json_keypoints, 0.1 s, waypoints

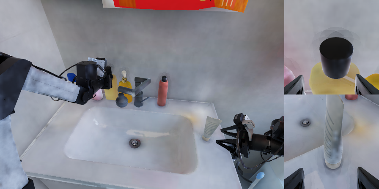R 292 -302 59, 47 77 -44, 85 -52 0, 62. L 523 210 162, 96 -5 -29, -5 -100 0, 59. Camera -79 -21 554, 77 7 -63, 8 -100 0
{"right": {"points": [236.0, -393.8, 112.1, 257.0, -280.2, 59.6, 327.3, -323.2, 59.4]}, "left": {"points": [407.7, 215.4, 196.2, 520.6, 170.6, 161.6, 524.4, 249.1, 161.8]}}

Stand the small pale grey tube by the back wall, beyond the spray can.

{"right": {"points": [258.3, -360.2, 109.8, 281.2, -247.0, 57.5, 350.3, -290.8, 57.0]}, "left": {"points": [371.1, 236.2, 212.4, 484.6, 190.0, 181.4, 489.1, 268.9, 181.2]}}
